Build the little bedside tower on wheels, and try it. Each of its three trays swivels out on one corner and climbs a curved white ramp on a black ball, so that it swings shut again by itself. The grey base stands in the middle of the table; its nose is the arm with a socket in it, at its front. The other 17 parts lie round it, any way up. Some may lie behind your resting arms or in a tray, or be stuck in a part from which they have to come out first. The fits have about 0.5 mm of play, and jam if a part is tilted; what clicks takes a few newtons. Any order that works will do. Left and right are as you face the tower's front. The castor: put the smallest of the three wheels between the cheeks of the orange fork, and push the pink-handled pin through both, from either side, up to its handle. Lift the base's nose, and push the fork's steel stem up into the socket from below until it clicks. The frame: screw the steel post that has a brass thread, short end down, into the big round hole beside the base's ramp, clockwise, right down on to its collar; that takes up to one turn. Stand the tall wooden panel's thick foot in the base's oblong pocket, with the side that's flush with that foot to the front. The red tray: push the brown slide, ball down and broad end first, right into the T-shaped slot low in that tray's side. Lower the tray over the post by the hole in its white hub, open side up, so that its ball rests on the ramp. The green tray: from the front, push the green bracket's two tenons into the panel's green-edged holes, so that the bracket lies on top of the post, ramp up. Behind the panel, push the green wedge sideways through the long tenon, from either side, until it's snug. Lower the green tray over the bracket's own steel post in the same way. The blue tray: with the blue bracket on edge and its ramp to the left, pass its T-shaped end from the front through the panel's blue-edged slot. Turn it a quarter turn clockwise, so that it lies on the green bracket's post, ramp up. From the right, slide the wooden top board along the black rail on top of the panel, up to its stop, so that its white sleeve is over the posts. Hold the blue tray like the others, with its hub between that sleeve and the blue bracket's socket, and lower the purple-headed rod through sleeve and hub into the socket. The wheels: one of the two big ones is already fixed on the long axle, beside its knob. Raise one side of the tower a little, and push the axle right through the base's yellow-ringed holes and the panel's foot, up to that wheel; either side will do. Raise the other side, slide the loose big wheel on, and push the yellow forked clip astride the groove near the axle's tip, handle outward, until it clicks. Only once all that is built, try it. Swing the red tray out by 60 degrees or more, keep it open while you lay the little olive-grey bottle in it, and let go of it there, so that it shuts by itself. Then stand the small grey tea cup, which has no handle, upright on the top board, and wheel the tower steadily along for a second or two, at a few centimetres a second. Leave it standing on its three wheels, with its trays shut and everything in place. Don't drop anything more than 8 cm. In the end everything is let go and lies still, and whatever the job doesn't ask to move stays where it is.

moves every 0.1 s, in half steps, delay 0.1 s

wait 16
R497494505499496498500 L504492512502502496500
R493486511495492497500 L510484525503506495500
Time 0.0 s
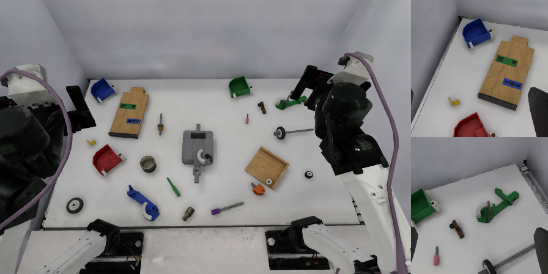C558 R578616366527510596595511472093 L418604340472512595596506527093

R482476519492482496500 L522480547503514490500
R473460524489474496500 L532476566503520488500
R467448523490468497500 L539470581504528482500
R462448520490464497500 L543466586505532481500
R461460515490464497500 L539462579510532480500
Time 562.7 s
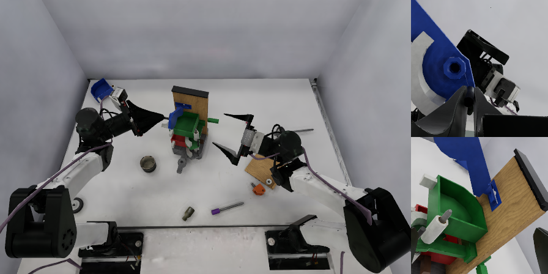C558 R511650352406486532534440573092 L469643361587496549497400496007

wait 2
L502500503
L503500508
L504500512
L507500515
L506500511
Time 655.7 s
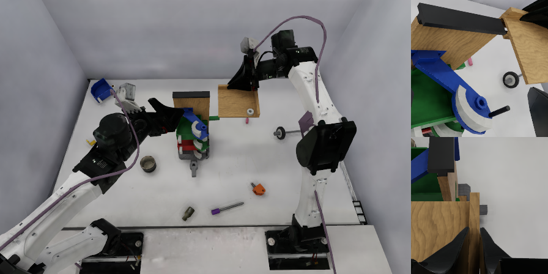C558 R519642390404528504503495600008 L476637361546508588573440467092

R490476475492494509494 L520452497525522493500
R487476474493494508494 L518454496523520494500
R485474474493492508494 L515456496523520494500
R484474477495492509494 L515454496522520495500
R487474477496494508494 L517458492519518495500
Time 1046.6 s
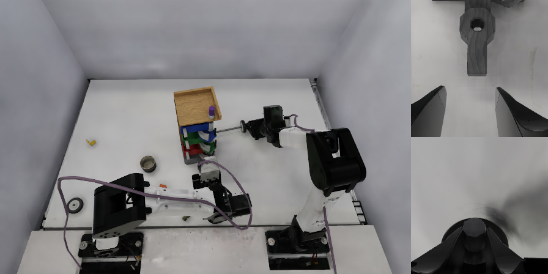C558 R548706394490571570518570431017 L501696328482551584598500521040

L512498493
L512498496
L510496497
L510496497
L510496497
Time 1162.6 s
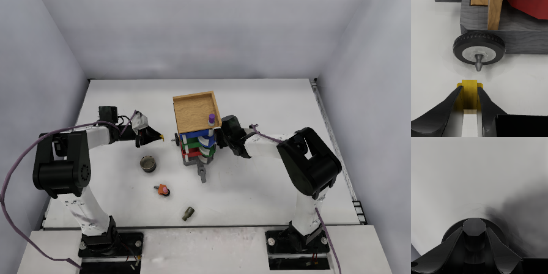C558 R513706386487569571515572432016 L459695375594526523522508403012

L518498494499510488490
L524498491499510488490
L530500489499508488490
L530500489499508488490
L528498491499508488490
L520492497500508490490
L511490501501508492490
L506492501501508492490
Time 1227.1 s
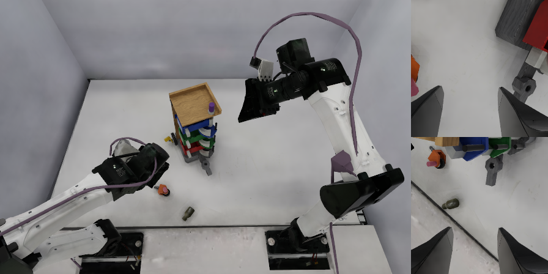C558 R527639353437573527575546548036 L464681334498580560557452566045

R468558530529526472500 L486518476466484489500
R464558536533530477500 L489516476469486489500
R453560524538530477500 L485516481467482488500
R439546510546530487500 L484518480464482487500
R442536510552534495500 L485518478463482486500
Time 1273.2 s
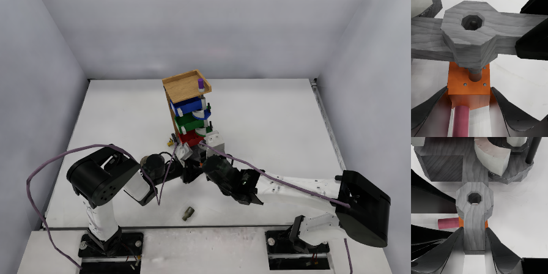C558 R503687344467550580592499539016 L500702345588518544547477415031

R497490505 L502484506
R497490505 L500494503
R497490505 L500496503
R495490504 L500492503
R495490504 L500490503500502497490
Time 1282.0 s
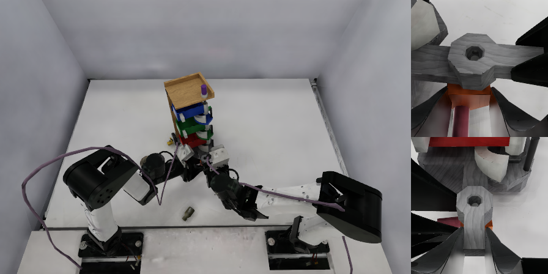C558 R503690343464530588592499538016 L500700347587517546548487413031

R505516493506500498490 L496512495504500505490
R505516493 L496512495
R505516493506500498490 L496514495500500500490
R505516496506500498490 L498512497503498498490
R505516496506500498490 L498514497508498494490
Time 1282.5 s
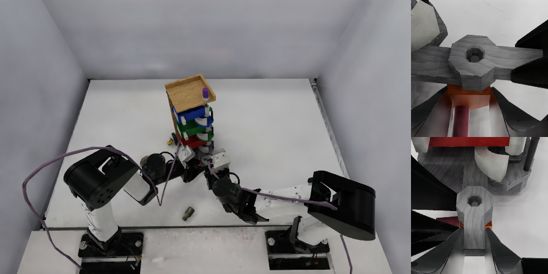C558 R504692342463525589592499538016 L500701347587518545547489413031

R505516496506500498490 L498512497512498496490
R505516496506500498490 L496508498516496498490
R505514496506500498490 L497500500518496501490
R505514496506500498490 L496500501518496504490
R505514496506500498490 L496500501515498503490
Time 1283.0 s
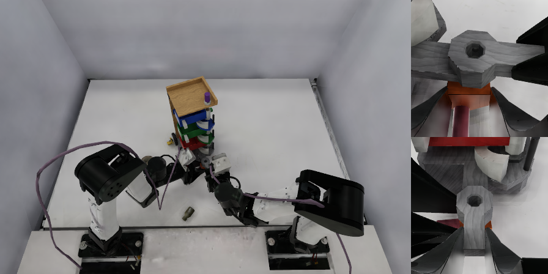C558 R504694341463521590592499538016 L501704346587517546547493412031

R505514496506500498490 L494502499510498503490
R505514496506500498490 L496504498508498501490
R505514496506500498490 L496506498509498498490
R503510498 L496504498509496498490
R503508498 L494504499508496497490
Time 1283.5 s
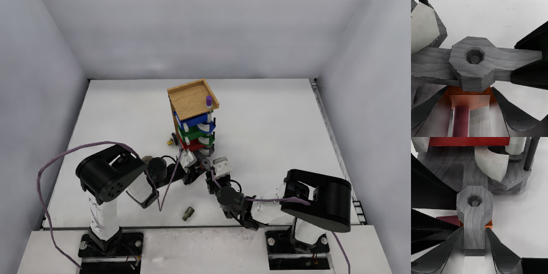C558 R504696341462517591592499538016 L501704346587517546547497412031

R503506498 L494504499504496499490
R503504498 L494504499
R503504498 L494504499
R503504498 L494504499
R503504498 L494504499
R504504499 L494504499
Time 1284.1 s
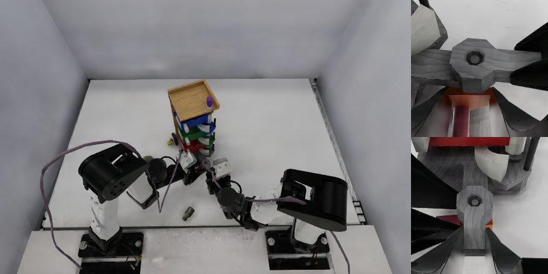C558 R504697341462517591592499538016 L501704346587516546547499412031

R503504498 L494504499
R503504498 L494504499
R503504498 L496504498
R503504500 L496504498
R503504500 L496504498
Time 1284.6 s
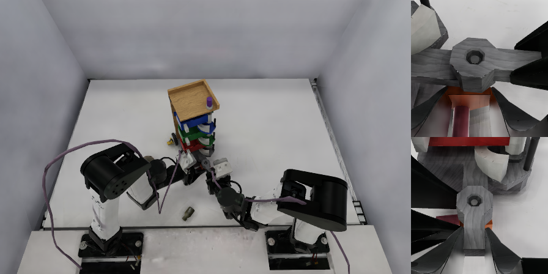C558 R504697341462517591592499538016 L501704346587515547548499412031

R503504500 L496504498
R503504500 L496504498
R502506499 L497500500
R502506499498498494490 L500500500
R503512498497498492490
R508518497497498490490
R509524495494498487490 L500500500502500499490
R511530494495498484490 L500500500505500496490
R512534493494498482490 L500498500504500499490
R514538492492498481490 L498498501504500502490
R515538493492498481490 L497498500501500504490
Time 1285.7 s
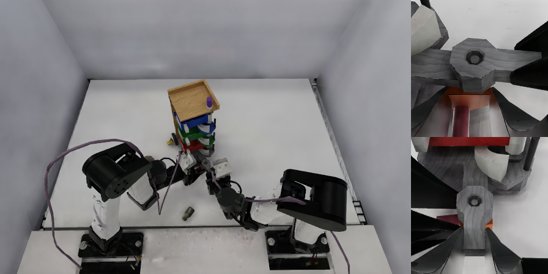C558 R504697341462517591592499538016 L501704346587514547548500412031

R515540493492498481490 L499498498497500505490
R513540494492498481490 L499500498494500502490
R513540494492498481490 L499500498492500499490
R513538494494498482490 L499500498495500497490
R513536494494498482490 L500500500495500494490
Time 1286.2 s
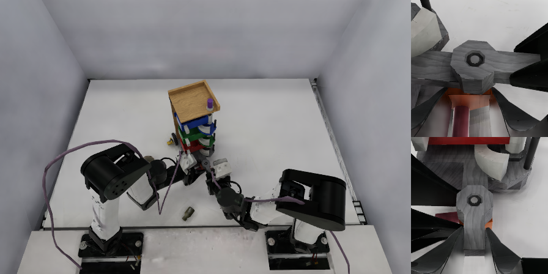C558 R504697341463517591592499538016 L501704346587515547548501412031

R513534494494498482490 L502500499498500494490
R513534494494498482490 L500498500501500494490
R509526495496498485490
R508522497496498488490 L500498500497500500490
R506518498497498490490
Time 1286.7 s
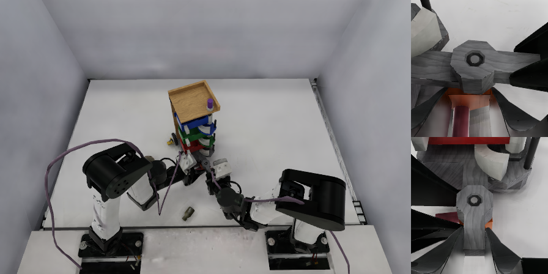C558 R504697341463517591592499538016 L501704346587514548548501412031

R504512499498498491490
R502508499499498496490
R500504500
R500502500500498497490
R498498501502500499490
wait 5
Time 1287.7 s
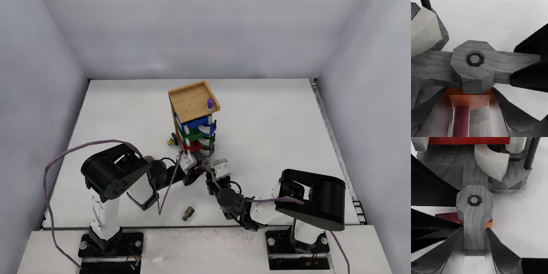C558 R504697340462517591592499538016 L500704346587515548548500412031

hold
L502500499500502500514
L502500499500502500513
L502500499500502500512
hold
hold
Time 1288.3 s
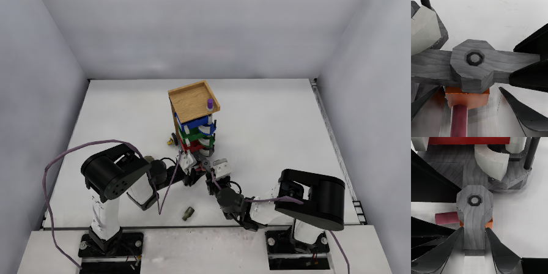C558 R504697341462517591592499538016 L500705346587515547548499412043

hold
hold
hold
hold
L494498499
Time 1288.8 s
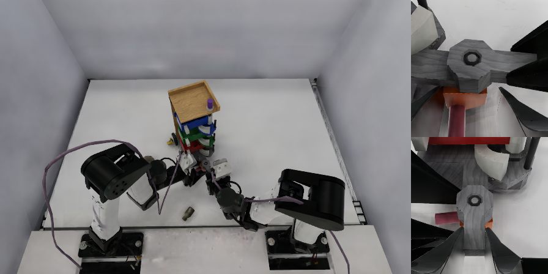C558 R504697341462517591592499538016 L501705346587515547547499412043

L488496497
L481496495
L474498493
L463500486501496502500
L458498482
L457490481
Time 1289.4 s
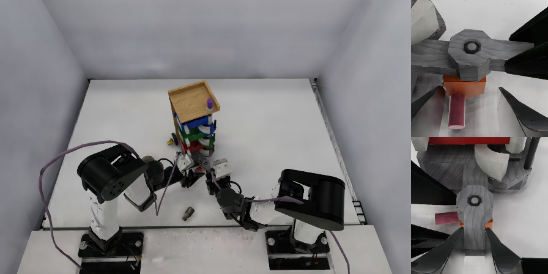C558 R504697341462517591592499538016 L498705344587517546547498412043

L459484487506498498500
L467480490510498497500
L478482495510500497500
L481484495510500497500
L481486495508500497500
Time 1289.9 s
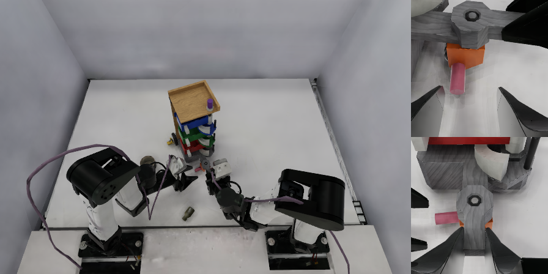C558 R504697341463517591592499538016 L492704341587518547548498412043

L477486493508498497500
L477484493508500497500
L477484493509500498500
L482486496509500498500
L488490497509500498500
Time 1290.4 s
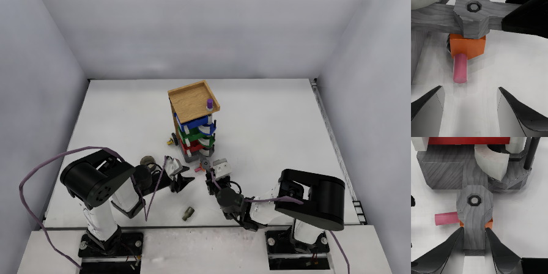C558 R504697341462517591592499538016 L489703339587518546548497412043

L492492499509500498500
L492494499506498498500
L490494500506498498500
L490494500506498498500
L491494502506498498500
L491494502506498498500
L491492502508498497500
L491494502506498498500
L491494502506496498500
L491492502508496497500
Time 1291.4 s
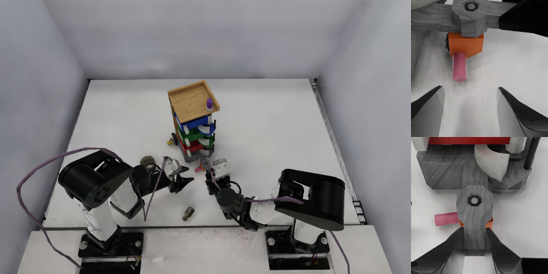C558 R504697341463517591592498538016 L489703339587517546547498412043

L491494502506496498500
L491492502508496497500
R500500500498500501520 L491494502506496498500
R500500500498500501520 L491494502506496498500
R500500500498500501518 L492492503506496498500
R506508495495500504500 L492494503506496498500
R511514494494500505500 L492492503506496498500
R511514494492500506500 L492492503506496498500
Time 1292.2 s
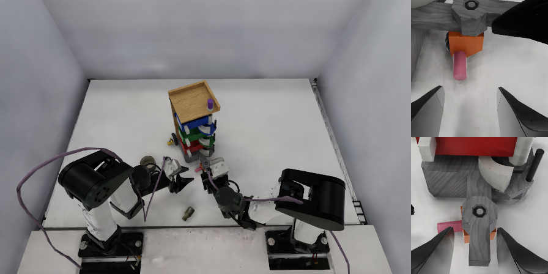C558 R503695341462515591592495539034 L489703339587517546547498412043

R511516494492502506500 L492492503506496498500
R509516493491502507500 L492492503506496498500
R509518493491502507500 L492492503506496498500
R509518493491502507500 L492492503506496498500
R511518494492502506500 L495490507508496497500
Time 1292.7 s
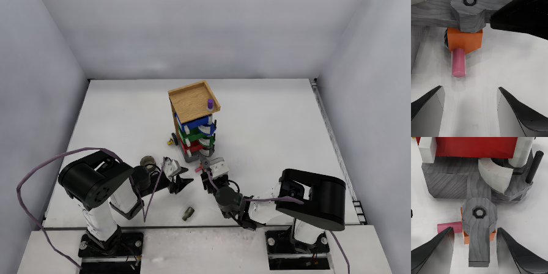C558 R503695341462515591592495539034 L488704338587518546547497412043

R511518494492502506500 L497486510508496497500
R509518493491502507500 L497484512509496495500
R509518493491502507500 L499484511509496495500
R511518494491502507500 L499484511509496495500
R511518494491502507500 L499484511509496495500
R509518493491502507500 L499484511509496495500
R509518493491502507500 L497484510509498495500
R509518493491502507500 L499484511509498495500
R509518493492502506500 L499484508509498495500
R511518494492502506500 L501484507509498495500
R511518494492502506500 L501484507509498495500
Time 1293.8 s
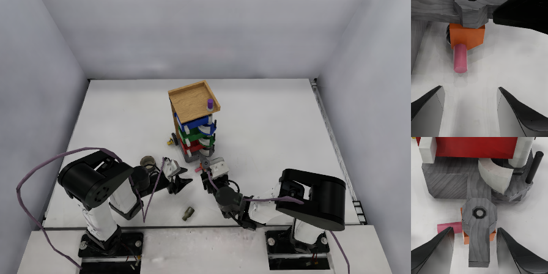C558 R503695342462515591592494539034 L487704338587519546548497412043

R527522479491504505500 L492488519497492502500
R544524465490506500500 L482492529485484510500
R552508443490504497500 L468494530472476517506
R559496430491502495500 L457514526457472526506
R552504449489504493500 L461544508454478526505
R526508482488506491500 L454564490445480531500
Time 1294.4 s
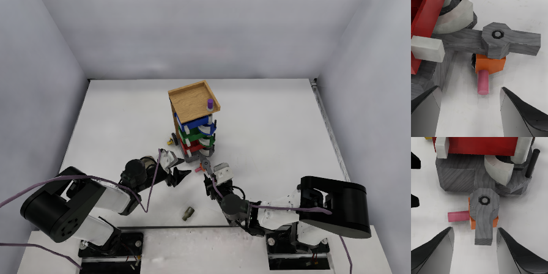C558 R504688334458512590591497542034 L485694344583517553555499416048

R503520513484508487500 L449572477442480530500
R485518522483506488500 L449552477447480529500
R463516537482506494500 L440528466450478527500
R453536544478504492500 L431526448447476529500
R464554536479504489500 L438534447450480527500
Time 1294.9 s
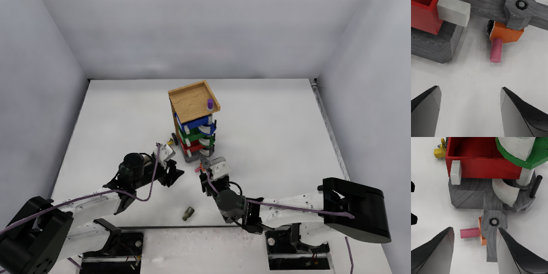C558 R500681336460514591591498541034 L478695342574537557564490423049

R462558535477502490500 L442536436450480530500
R457548536479500496500 L445540431446482532500
R454538542480500500500 L448534431448482531500
R471540528483500501500 L456514418450484534500
R492546509483500498500 L462510403447484539500
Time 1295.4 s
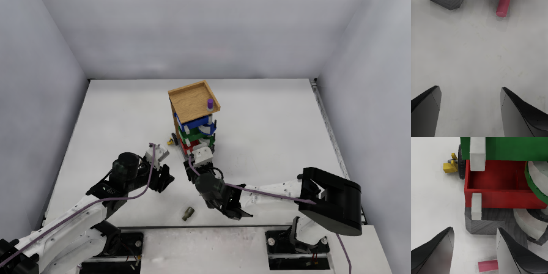C558 R489682345461519590592498540034 L470694334563554556572485433049

R506548498485500497500 L469516415453488534500
R508546497486502498500 L461512411457486539500
R508542497487502500500 L453512415461486544500
R507540499487504500500 L457500417466488544500
R507540499487504500500 L455490426475490540500
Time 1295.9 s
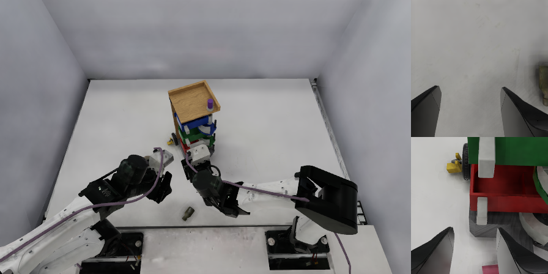C558 R488682345460521589591497541034 L469692321552572546576485437049

R507540499487504500500 L444496442480486539500
R507540499487504500500 L440500450483486536500
R509540498487504500500 L445498459486488531500
R507536499490504500500 L452496464490490529500
R507530499491502502500 L457496468491492525500
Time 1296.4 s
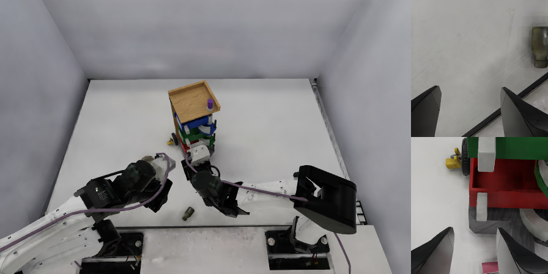C558 R488684345461523589591497541034 L465688313541581542579491439049

R506528501491502502500 L459494471491494525500
R506528501491502502500 L461494473493494523500
R507526499491504502500 L462492474493494523500
R508526501491504502500 L464494477493494521500
R508526501491504502500 L466498483494494518500
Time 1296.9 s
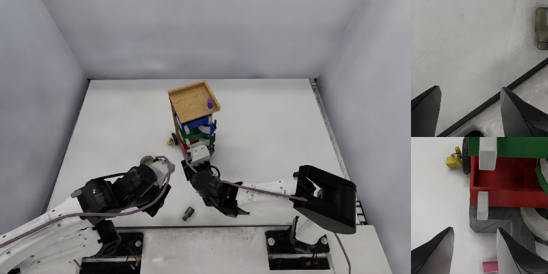C558 R488684345461523589591497541034 L463687310536584541579495439049

R508526501493504501500 L469500486495494517500
R508526501493504501500 L473500488494494515500
R508526501493504501500 L476500489496496514500
R508526501493504501500 L476500489496496514500
R508526501493504501500 L477498490496496514500
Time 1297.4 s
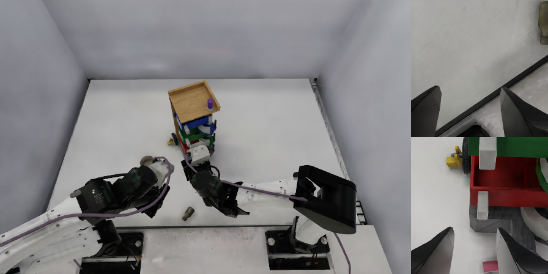C558 R488684345461523589591497541034 L462687309534584541580497440049

R508524501493502501500 L477498490496496514500
R508518501494502499500 L477498490496496514500
R507512499 L477500490496496514500
R505512496 L477500490496496514500
R503510498 L477500490496496514500
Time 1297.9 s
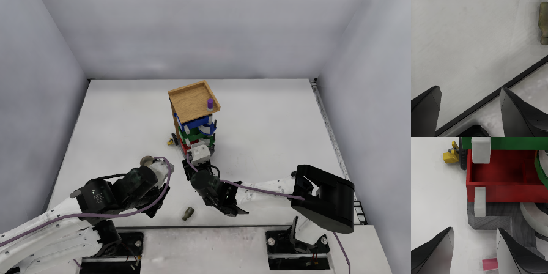C558 R489686345462525589592499540034 L462687309534584541580497441049

R503510498 L477500490494498512500
R503510498 L477500490494498512500
R503510498 L477500490494498512500
R503510498 L477500487494498512500
R503510498 L477500487494498512500
R503508498 L477500487494498512500
R503508498 L477500487496498514500
R503506498 L477500487494498515500
R504506499 L479502489494498512500
R504506499 L481502492494498512500
R503506498 L481502492496498511500
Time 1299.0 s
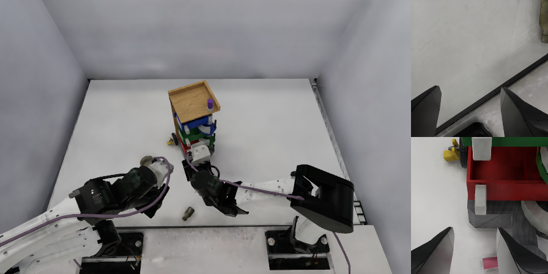C558 R489687345462525589592499540034 L461686309534585542581497441049

R504506499 L481504492496498511500
R504506499 L481502492496498511500
R504506499 L481502492496498511500
R504506499 L481504492496498511500
R504506499 L481502492496498511500
R504506499 L481502492496498511500
R504504499 L481504492496498511500
R503506498 L483502491496498511500
R503504498 L481502492496498511500
R503504498 L481504492496498511500
R503504498 L481502492496498511500
R496498508 L481504492496498511500
R486492518501500502500 L481504492496498511500
R485494522 L481504492496498511500
R480492526 L481504492496498511500
R476482524504498505500 L481504492494498512500
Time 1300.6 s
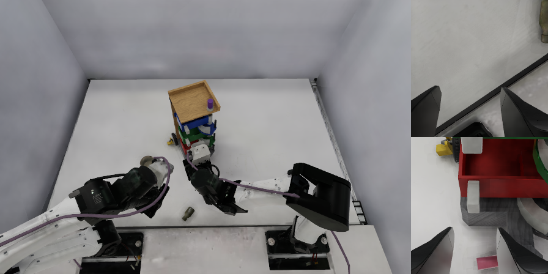C558 R490690347463528589592498539034 L461686309534585541581497441049

R474478525505498506500 L481504492494498512500
R474474525506498508500 L483504491496498511500
R473474527508498507500 L483502491496498511500
R473474527508498507500 L481502492496498511500
R473470527509498508500 L481502492496498511500
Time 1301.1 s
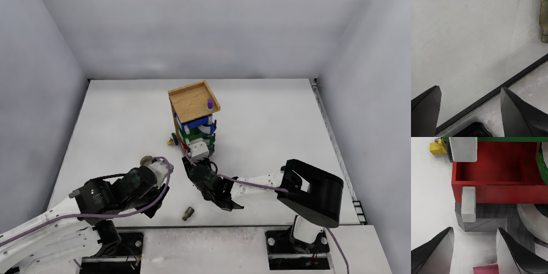C558 R489693350464530588592497539034 L461686309534585541581497441049

R475466523509498508500 L481502492496498511500
R475466523509498508500 L481502492496498511500
R473468524509498508500 L481502492496498511500
R475468523509498508500 L481502492496498511500
R476468519509498508500 L481502492496498511500
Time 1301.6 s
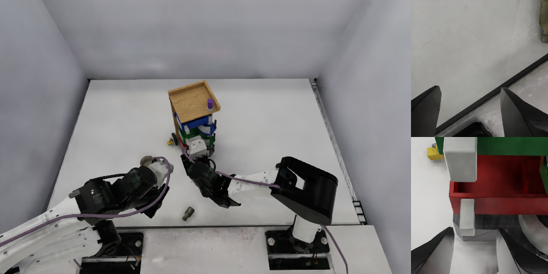C558 R488694353464530589592496538034 L461686309534585541581497441049

R477464513509498508500 L481502492496498511500
R481464508507498509500 L481502492496498511500
R482466504507498509500 L481502492496498511500
R482466504507498509500 L481502492496498511500
R484466505507498509500 L481502492496498511500
R484466505508498507500 L484502492497498510500
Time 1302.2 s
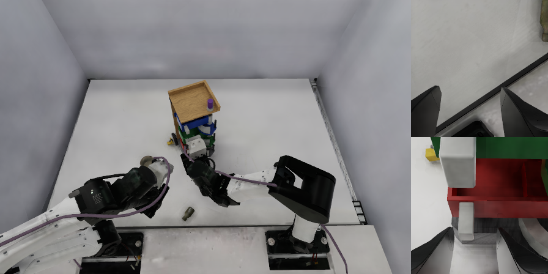C558 R488695354464530589592496538034 L461686309533585541581498441049

R484466505508498507500 L488502494496498508500
R484468505508498507500 L492504496497500505500
R484466505506498508500 L495504497
R484468505506498508500 L496504498
R484466505506498508500 L498502497
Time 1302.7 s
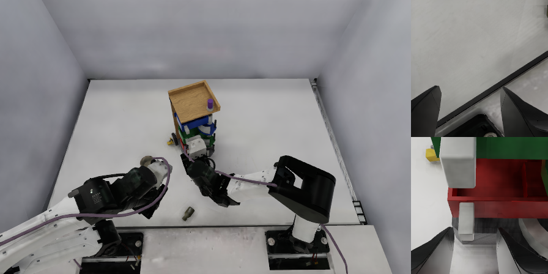C558 R488695354464530588592496539034 L459686308530586541581499442049

R484466505508498507500
R484466505508498507500
R485468504508500507500
R484466505506500508500
R484466505506500508500
R482462506509500508500
R479456506510498510500
R478450507511498511500
R476446509511498514500
R475442507511498514500
R473438508512498516500
R473440508511498514500
